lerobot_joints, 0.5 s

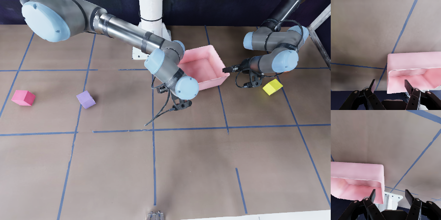R joints 33 -14 47 -112 140 31, 407 85 123, -58 -8 -81, 26 -96 -9, 88. L joints -49 -93 -106 -85 -156 -49, 310 418 125, -54 -23 -81, 27 -96 9, 88. Camera 857 1 807, -41 7 -91, 6 100 5
{"right_j1.pos": 33.2, "right_j2.pos": -13.9, "right_j3.pos": 46.9, "right_j4.pos": -112.0, "right_j5.pos": 139.6, "right_j6.pos": 30.7, "right_grip.pos": 100, "left_j1.pos": -49.0, "left_j2.pos": -93.4, "left_j3.pos": -105.7, "left_j4.pos": -85.4, "left_j5.pos": -156.2, "left_j6.pos": -48.8, "left_grip.pos": 100}

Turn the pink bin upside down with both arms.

{"right_j1.pos": 31.5, "right_j2.pos": -12.0, "right_j3.pos": 44.5, "right_j4.pos": -110.7, "right_j5.pos": 139.9, "right_j6.pos": 31.9, "right_grip.pos": 100, "left_j1.pos": -49.0, "left_j2.pos": -93.4, "left_j3.pos": -105.7, "left_j4.pos": -85.4, "left_j5.pos": -156.2, "left_j6.pos": -48.8, "left_grip.pos": 100}
